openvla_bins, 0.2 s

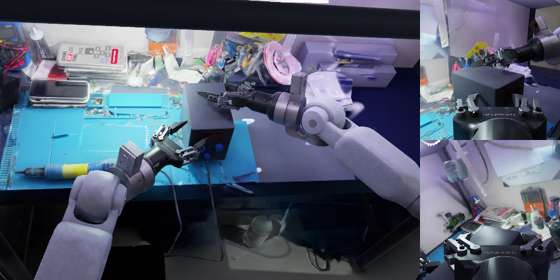R -5 -131 988, -88 -29 38, 46 -31 83, 96. L -34 -22 931, 59 -45 67, 77 56 -29, 65. Camera 864, 14 -59 -80

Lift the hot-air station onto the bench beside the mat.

132 129 127 128 127 129 225 134 127 128 130 127 128 135
